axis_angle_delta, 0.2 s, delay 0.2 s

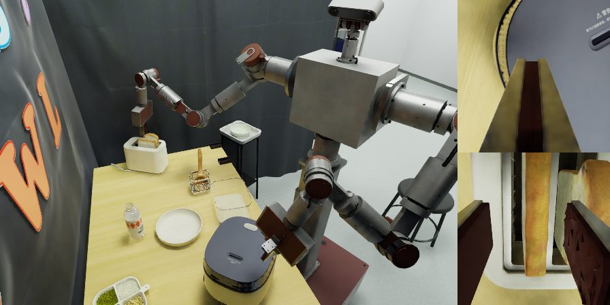R 384 -853 254, 8 -10 -99, -81 -58 -1, 32. L 525 126 296, 23 -26 -94, -9 -97 24, 0. Base. Camera 950 412 1010, -57 -60 -56, -72 69 0

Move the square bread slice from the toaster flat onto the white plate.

right position: -0.5 0.0 -1.8; rotation: 0.54 0.60 -0.59 2.5; gripper: 3.1
left position: 0.0 0.0 0.0; rotation: -0.09 -0.23 0.97 0.1
base: 0.0 0.0 0.0
